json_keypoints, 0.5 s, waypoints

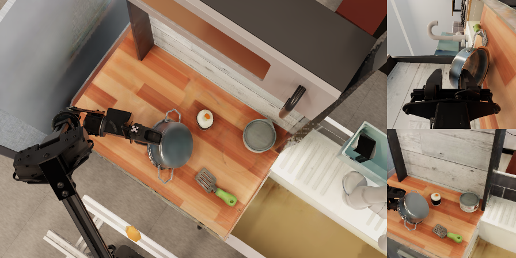R 230 133 80, 40 -92 4, -1 -4 -100, 31. Camera 158 -7 1064, 13 9 -99, 59 -81 0
{"arm": {"points": [181.7, 242.8, 75.8, 229.9, 134.0, 105.6, 229.4, 131.7, 54.8]}}

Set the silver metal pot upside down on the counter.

{"arm": {"points": [185.6, 245.7, 101.0, 232.0, 130.4, 86.0, 220.3, 156.4, 20.4]}}
